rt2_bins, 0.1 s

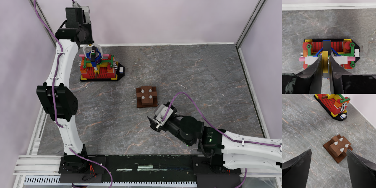R 164 -21 241, 67 73 -13, 73 -60 33, 60. L 537 282 274, 79 1 -61, 0 -100 -1, 9. Camera -172 6 956, 50 3 -86, 1 -100 -3

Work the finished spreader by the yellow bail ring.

0 128 128 128 128 128 128 72 128 128 128 128 128 127 255
